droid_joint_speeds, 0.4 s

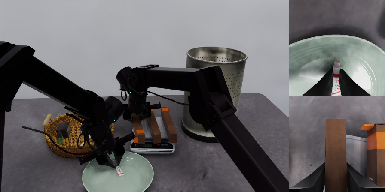R joints 36 146 134 -50 14 24, 510 9 56, 48 6 -88, 14 -99 1, 25. L joints -36 106 63 -28 2 -57, 309 70 18, 21 -23 -95, 32 -90 29, 9. Camera -327 3 545, 91 -3 -42, -3 -100 0

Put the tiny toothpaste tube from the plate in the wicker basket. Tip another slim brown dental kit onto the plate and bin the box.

[0.00, 0.00, 0.00, 0.00, 0.00, -0.01, 0.79, 0.00, 0.00, -0.01, 0.02, 0.00, 0.00, 1.00]
